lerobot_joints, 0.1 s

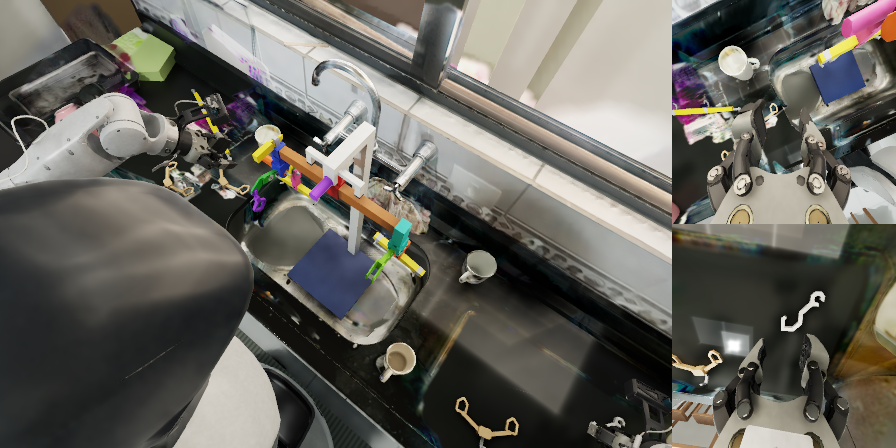R joints -28 -29 56 -42 -27 -35 77, 459 -630 50, 26 6 -96, 15 -99 -3, 50. L joints 105 -19 -122 -119 9 -7 -63, 416 368 204, 58 -28 -77, -43 -91 0, 42. Camera 149 -174 931, 35 28 -89, 62 -78 0
{"right_j1.pos": -28.1, "right_j2.pos": -28.9, "right_j3.pos": 55.8, "right_j4.pos": -42.3, "right_j5.pos": -26.7, "right_j6.pos": -35.1, "right_j7.pos": 76.6, "right_grip.pos": 42, "left_j1.pos": 105.1, "left_j2.pos": -18.7, "left_j3.pos": -122.4, "left_j4.pos": -118.9, "left_j5.pos": 8.9, "left_j6.pos": -7.0, "left_j7.pos": -63.2, "left_grip.pos": 34}

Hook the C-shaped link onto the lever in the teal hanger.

{"right_j1.pos": -25.8, "right_j2.pos": -30.3, "right_j3.pos": 55.0, "right_j4.pos": -39.5, "right_j5.pos": -28.8, "right_j6.pos": -35.8, "right_j7.pos": 76.2, "right_grip.pos": 42, "left_j1.pos": 105.1, "left_j2.pos": -18.7, "left_j3.pos": -122.4, "left_j4.pos": -118.9, "left_j5.pos": 8.9, "left_j6.pos": -7.0, "left_j7.pos": -63.2, "left_grip.pos": 35}
